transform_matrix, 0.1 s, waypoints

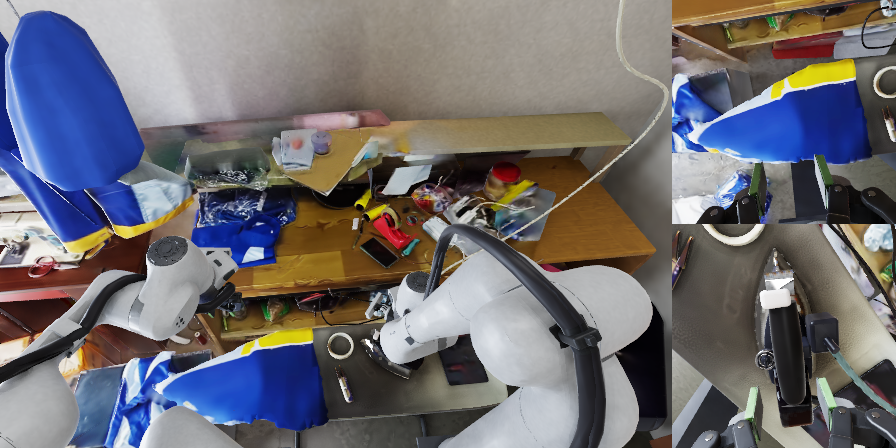R 326 -174 40, -1 0 -100, 86 -52 -1, 53. L 348 321 257, 17 0 -99, 1 -100 1, 48. Camera -101 41 1079, 67 -3 -75, -6 -100 -1
right matrix: 0.516 0.857 -0.008 0.326 0.857 -0.516 -0.001 -0.174 -0.005 -0.006 -1.000 0.040; gripper: 0.053
left matrix: 0.986 0.009 0.166 0.348 0.010 -1.000 -0.004 0.321 0.166 0.006 -0.986 0.257; gripper: 0.048

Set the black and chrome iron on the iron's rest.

right matrix: 0.518 0.856 -0.002 0.330 0.856 -0.518 0.002 -0.171 0.001 -0.003 -1.000 0.029; gripper: 0.054
left matrix: 0.987 0.016 0.161 0.349 0.016 -1.000 0.001 0.321 0.161 0.002 -0.987 0.258
